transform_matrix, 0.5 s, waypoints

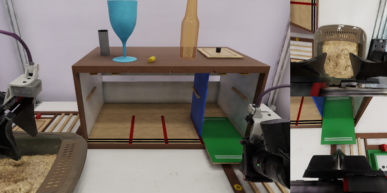R 273 -249 42, 88 2 -47, 2 -100 0, 0. L 239 297 141, 10 -66 -74, -99 -11 -3, 86. Camera -145 6 425, 92 2 -40, 2 -100 0
right matrix: 0.469 0.020 0.883 0.273 0.009 -1.000 0.018 -0.249 0.883 -0.001 -0.469 0.042; gripper: 0.000
left matrix: 0.063 -0.993 0.102 0.239 -0.742 -0.115 -0.660 0.297 0.667 -0.034 -0.744 0.141; gripper: 0.086

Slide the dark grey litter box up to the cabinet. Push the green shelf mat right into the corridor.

right matrix: 0.472 0.022 0.881 0.273 0.013 -1.000 0.018 -0.248 0.882 0.003 -0.472 0.042
left matrix: 0.072 -0.994 0.088 0.233 -0.739 -0.112 -0.664 0.295 0.670 -0.017 -0.743 0.142
